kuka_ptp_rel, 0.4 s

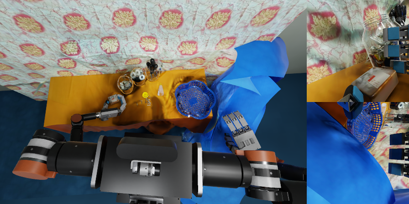R joints 88 -12 11 97 -130 -94 -34, 222 -463 241, 57 -2 -82, -82 -1 -57, 80, tips -101 -52 144, -125 -148 145, -97 -165 142, -69 -181 139. L joints -70 -80 -106 90 -88 -82 16, 409 324 55, 97 25 -6, 26 -94 20, 62, tips -101 55 141, -118 145 144, -79 142 138, -50 153 133. Camera 36 -15 1238, 31 2 -95, 7 -100 0

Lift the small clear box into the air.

R: PTP_REL {A1 -3.48, A2 -1.15, A3 4.32, A4 -0.98, A5 -0.90, A6 0.75, A7 0.66}
R: GRIP(82.3)
L: PTP_REL {A1 1.12, A2 -0.02, A3 -0.24, A4 2.29, A5 -0.12, A6 -0.08, A7 -1.23}
L: GRIP(60.0)
